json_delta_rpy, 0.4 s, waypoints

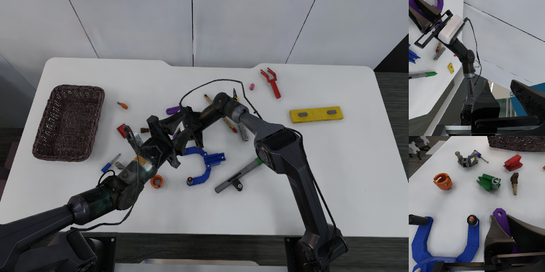R 383 75 25, -20 67 -71, 96 27 -2, 24. L 290 50 308, 79 -59 -14, 35 26 90, 51. Camera -9 15 903, 41 -3 -91, -1 -100 3

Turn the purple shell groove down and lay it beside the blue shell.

{"right": {"position": {"x": 6.6, "y": 1.3, "z": -0.3}, "rotation": {"roll": 0.9, "pitch": -0.5, "yaw": -1.0}, "grip": 0.00}, "left": {"position": {"x": 0.0, "y": -0.1, "z": -0.1}}}
